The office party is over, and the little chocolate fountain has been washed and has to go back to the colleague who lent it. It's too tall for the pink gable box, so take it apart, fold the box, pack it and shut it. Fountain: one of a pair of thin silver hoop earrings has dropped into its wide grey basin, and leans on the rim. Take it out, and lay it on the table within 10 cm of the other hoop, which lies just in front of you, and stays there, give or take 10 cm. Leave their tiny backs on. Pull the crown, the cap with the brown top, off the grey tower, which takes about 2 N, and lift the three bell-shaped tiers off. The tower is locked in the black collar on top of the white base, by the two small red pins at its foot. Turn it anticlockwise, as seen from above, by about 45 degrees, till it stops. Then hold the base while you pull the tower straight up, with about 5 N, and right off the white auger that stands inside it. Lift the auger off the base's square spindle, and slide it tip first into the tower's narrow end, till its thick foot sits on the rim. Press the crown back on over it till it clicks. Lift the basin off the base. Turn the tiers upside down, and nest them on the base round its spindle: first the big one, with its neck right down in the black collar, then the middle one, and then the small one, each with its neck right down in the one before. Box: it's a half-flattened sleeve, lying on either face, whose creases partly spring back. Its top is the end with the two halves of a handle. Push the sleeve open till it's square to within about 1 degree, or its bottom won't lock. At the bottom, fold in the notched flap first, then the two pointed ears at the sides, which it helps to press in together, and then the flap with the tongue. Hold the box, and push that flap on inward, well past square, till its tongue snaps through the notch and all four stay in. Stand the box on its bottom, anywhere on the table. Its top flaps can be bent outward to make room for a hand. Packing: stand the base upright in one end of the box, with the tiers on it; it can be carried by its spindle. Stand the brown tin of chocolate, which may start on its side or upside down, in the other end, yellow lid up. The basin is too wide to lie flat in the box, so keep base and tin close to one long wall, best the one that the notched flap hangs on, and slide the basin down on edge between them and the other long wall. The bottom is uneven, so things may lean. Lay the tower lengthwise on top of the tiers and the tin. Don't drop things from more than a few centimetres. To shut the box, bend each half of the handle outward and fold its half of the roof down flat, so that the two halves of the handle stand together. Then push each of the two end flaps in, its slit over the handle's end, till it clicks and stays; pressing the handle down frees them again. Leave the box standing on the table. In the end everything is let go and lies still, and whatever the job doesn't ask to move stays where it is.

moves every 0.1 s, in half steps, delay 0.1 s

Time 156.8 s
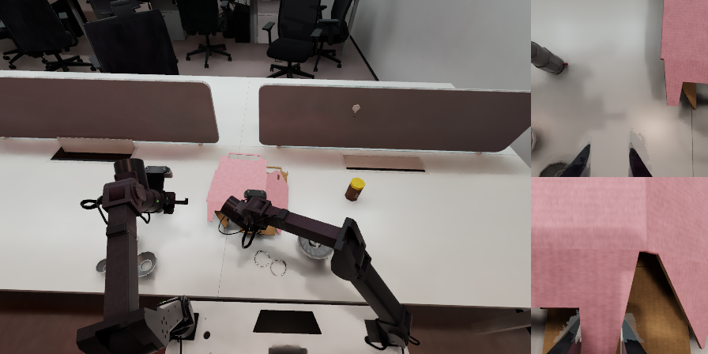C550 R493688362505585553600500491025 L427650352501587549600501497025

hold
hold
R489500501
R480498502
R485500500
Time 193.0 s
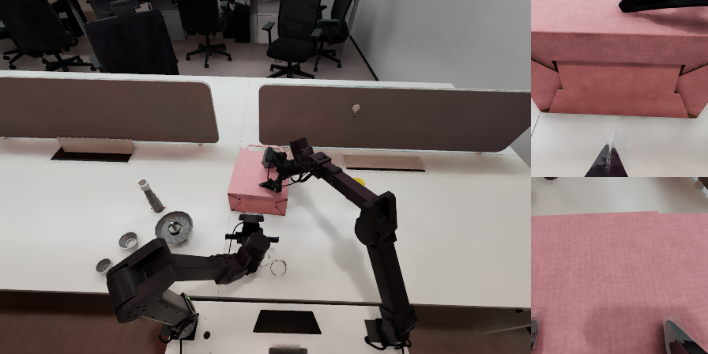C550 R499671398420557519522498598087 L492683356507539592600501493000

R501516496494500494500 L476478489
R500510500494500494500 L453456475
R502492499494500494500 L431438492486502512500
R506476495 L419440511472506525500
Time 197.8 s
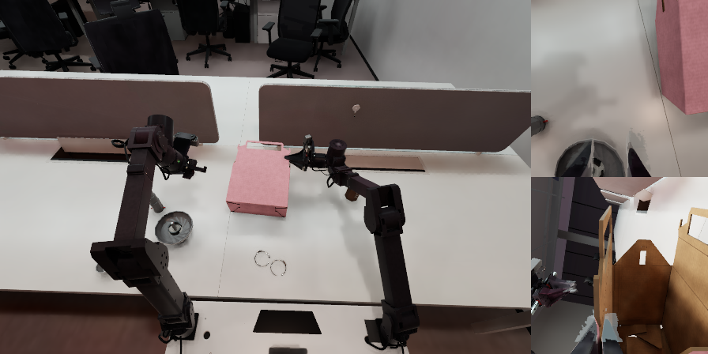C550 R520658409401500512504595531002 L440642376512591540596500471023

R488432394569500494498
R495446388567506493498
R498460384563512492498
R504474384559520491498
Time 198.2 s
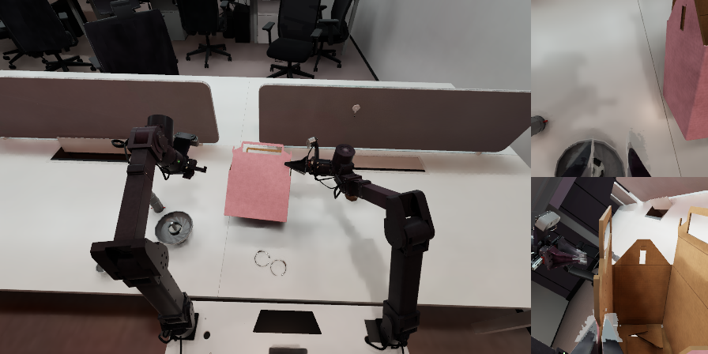C550 R519647388401500515509576565002 L440642376512591540596500471023

R506482385555526490498
R505492387552536489498
R507498389548542487498
R496508398545544484498
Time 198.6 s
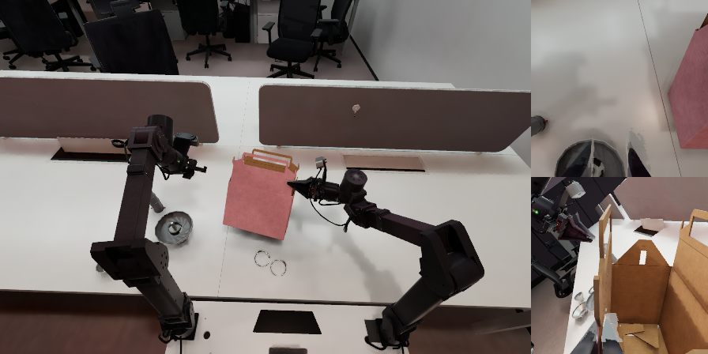C550 R519644361407500536532547582002 L440642376512591540596500471023

R486514408541544481498
R477522418540540479498
R475526425538538478498
R474528442536526479498
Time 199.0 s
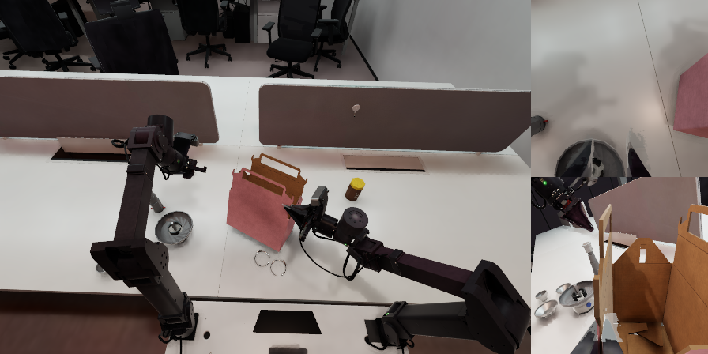C550 R513648343416500554553521582002 L440642376512591540596500471023

R474528454533516481498
R480524471526510485498
R482518476521506487498
R493508489512504493498
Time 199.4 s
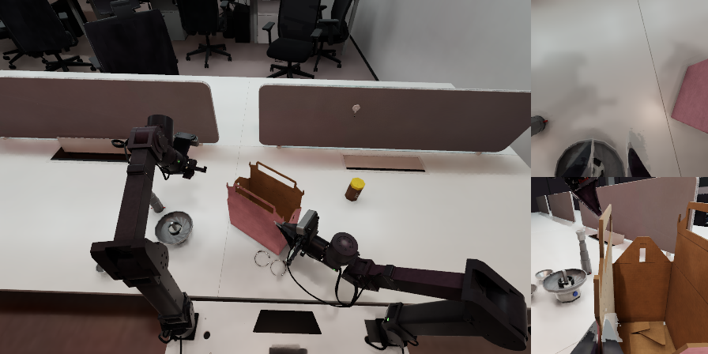C550 R509653337418501558558505581002 L440642376512591540596500471023

R499502498507502498498
hold
hold
hold
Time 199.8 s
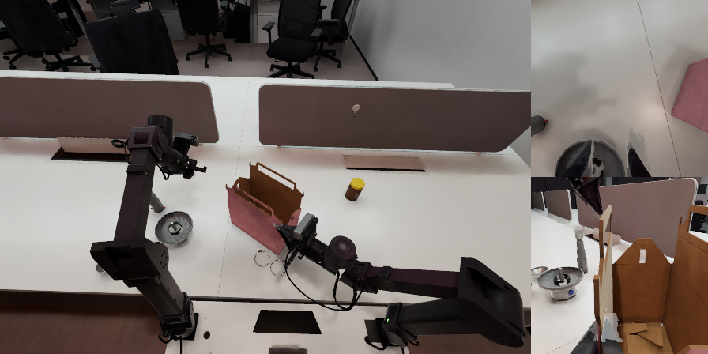C550 R509652337419500559559502581002 L440642376512591540596500471023

R495504490524502482498
R488506484548502465498
R484510478565502453498
R484512478568500450498
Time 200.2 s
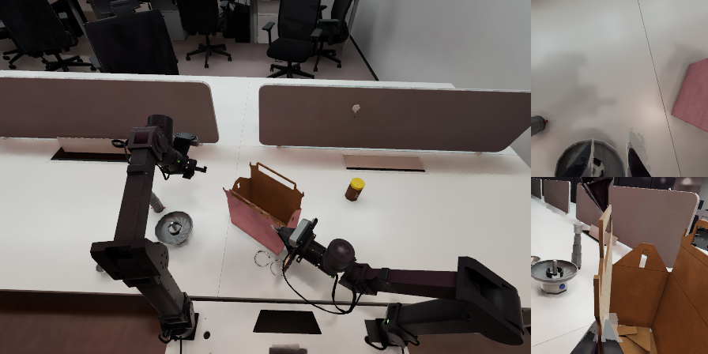C550 R507653334419499559556467576002 L440642376512591540596500471023

R486516479568502448498
R487520481568502448498
R488524484570502448498
R490526484570502448498
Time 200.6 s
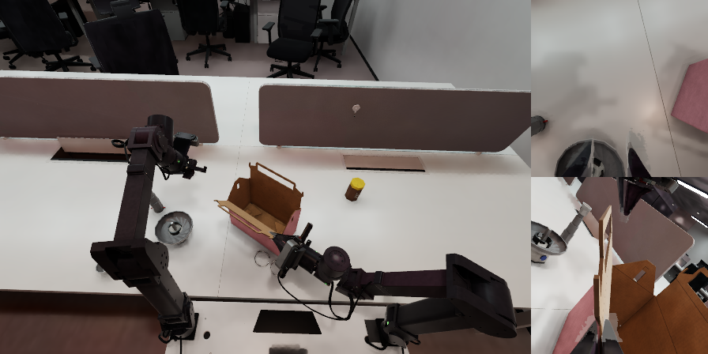C550 R504656330419500558541428556002 L440642376512591540596500471023

R493528489565502453498
R496528493560502455498
R497528495555502458498
R497528495555502458498
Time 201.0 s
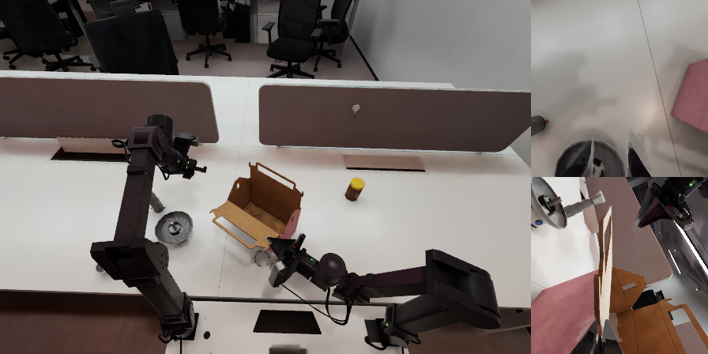C550 R503660328419500558514403519002 L440642376512591540596500471023

R499518496530502476498
R501508498507500492498
R500502500491500503498
R502500501488500507498
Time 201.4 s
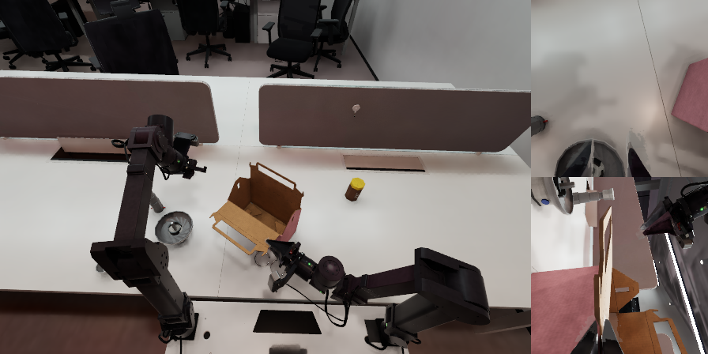C550 R503661328419500559509401512002 L440642376512591540596500471023

R524502484490500505526
R545504468493500502526
R562498494469498518519
R568490531445498536500
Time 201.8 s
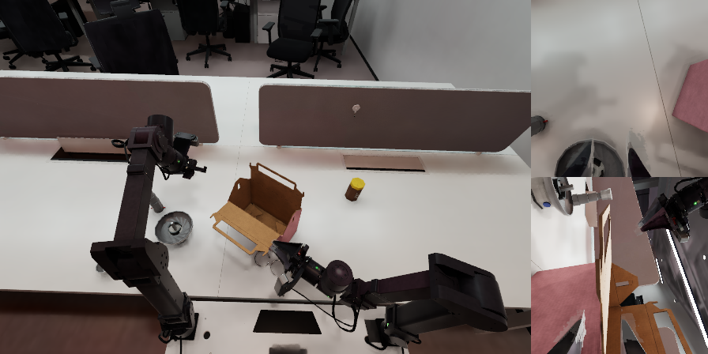C550 R510660325419500559514403518027 L440642376512591540596500471023

R567488562423496554500
R562490571410492560500
R561488575402490566500
R560482577402490568500
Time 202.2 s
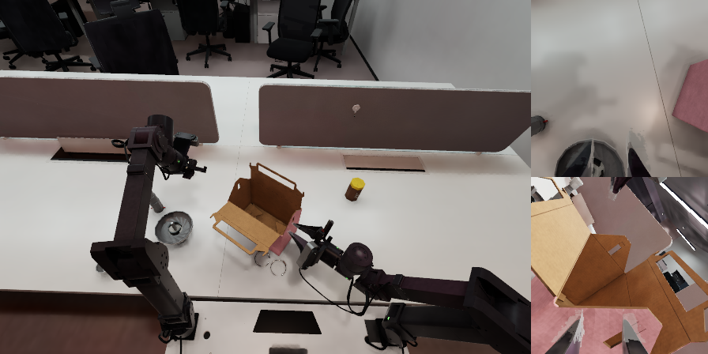C550 R526655343421499561550441563027 L440642376512591540596500471023

R558484576402490568500
R558482576402490568500
R533494543434492545500
R507502511466494521500
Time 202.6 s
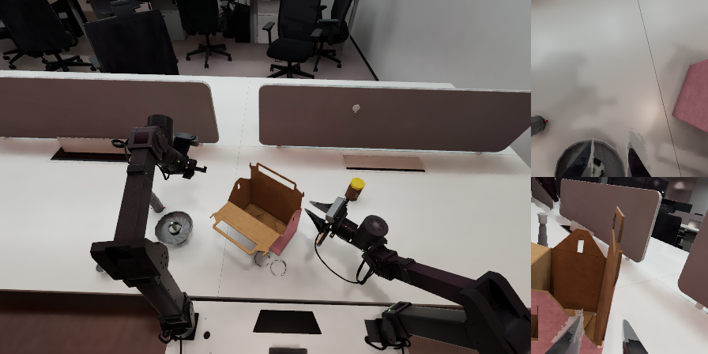C550 R536652355420499561560494579027 L440642376512591540596500471023

R495506494488494507500
R497504497493496502500
R499504498
R498504499
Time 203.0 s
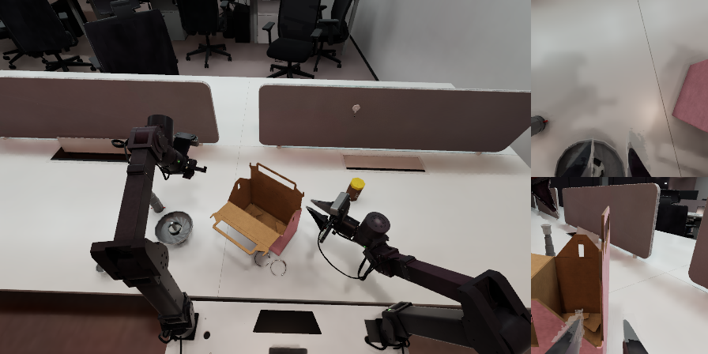C550 R536652355419499559559498580027 L440642376512591540596500471023

hold
hold
hold
hold
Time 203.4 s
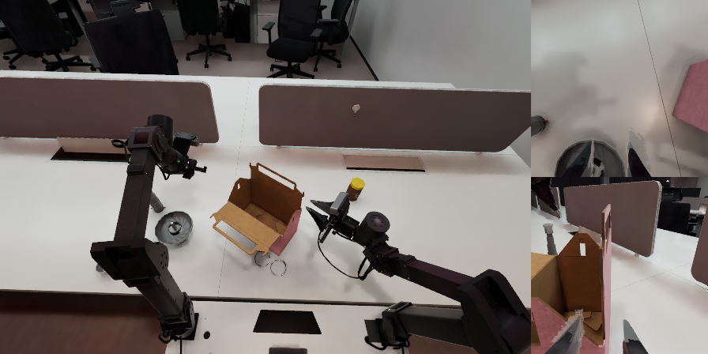C550 R535653355419500559559499581027 L440642376512591540596500471023

R486500510
R473500519
R470498522
R472494523
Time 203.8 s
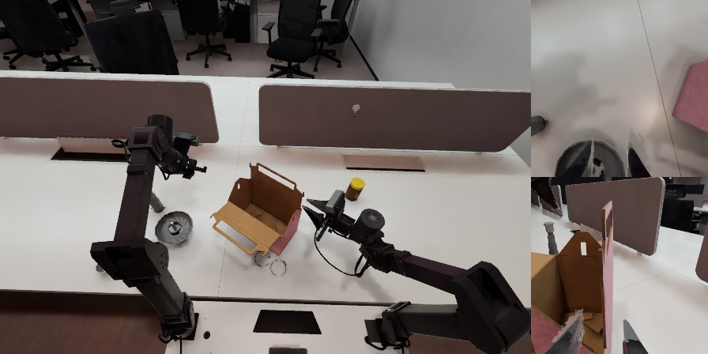C550 R531653357418501558558500582027 L440642376512591540596500471023

R474494523
R475494522
R486494512
R494494505
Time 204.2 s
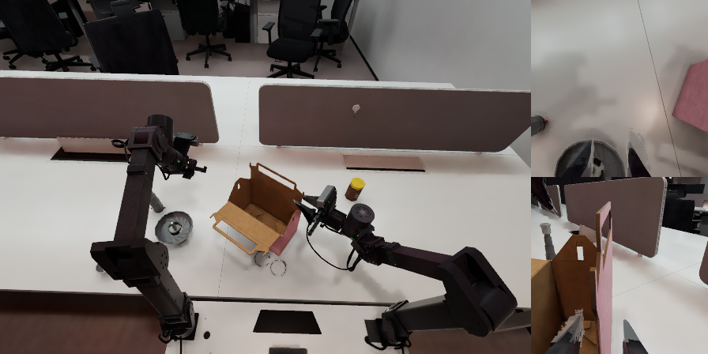C550 R527653361419501558558500581027 L440642376512591540596500471023

R499496502504502499472
R499496502504502499472
R501496502504502501485
R501494502
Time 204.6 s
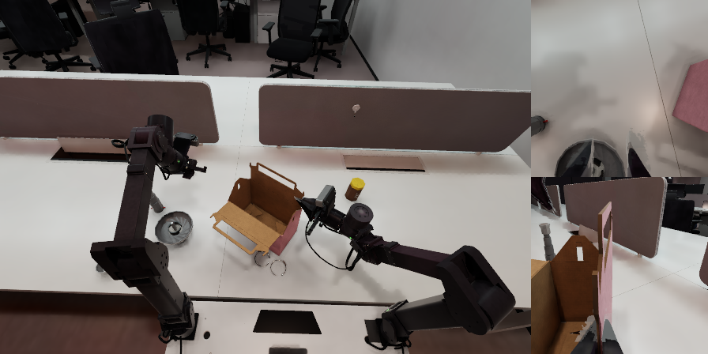C550 R527653361419501558558499581002 L440642376512591540596500471023

R507496511478500518500
R513498519453500536500
R516504522435498547498
R514506521430498552498
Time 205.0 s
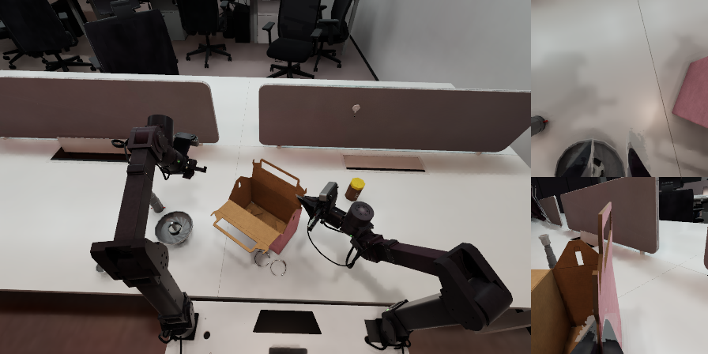C550 R529654365419500559556533576002 L440642376512591540596500471023

R513510519429498554498
R513514519430498552498
R512518516430498552498
R510520514428496551498
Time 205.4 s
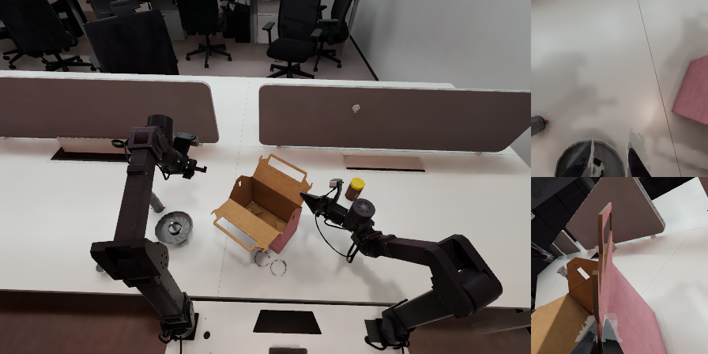C550 R532657368420500560541572556002 L440642376512591540596500471023

R508522509433496549498
R506522506438498546498
R505524504441498543498
R505524504443498541498
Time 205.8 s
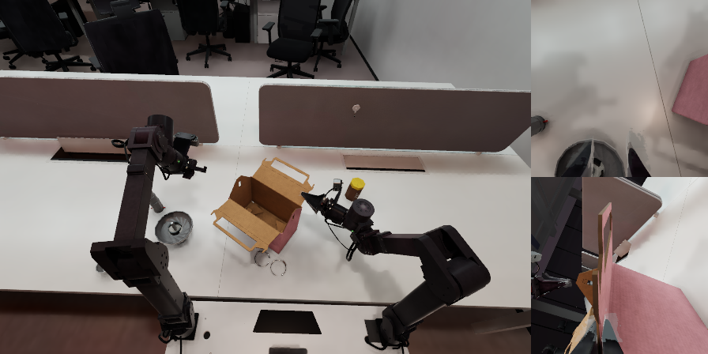C550 R533661370420499560516596522002 L440642376512591540596500471023

R504514501468498524498
R501504498490498505498
R501498496506500495498
R501498496509500492498
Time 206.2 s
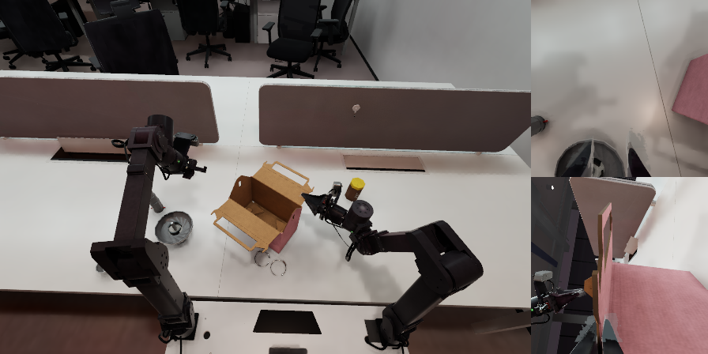C550 R533662370420499560508599511002 L440642376512591540596500471023

R522500482506500494526
R543502467503500497526
R563490478500506481519
R573476493497514463500
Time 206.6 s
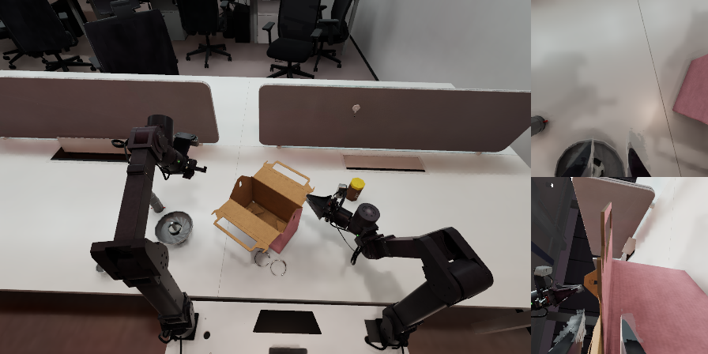C550 R540660367421501562512598513027 L440642376512591540596500471023

R565478507493516456500
R555498513487514454500
R550504515486514456500
R550496515488514457500
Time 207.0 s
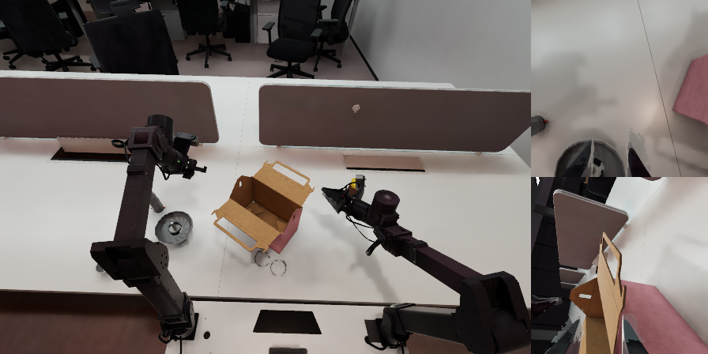C550 R553653370433525570541591507027 L440642376512591540596500471023

R570486525484512437540
R591478532476510420540
R602504537468498407533
R603538538456490403513
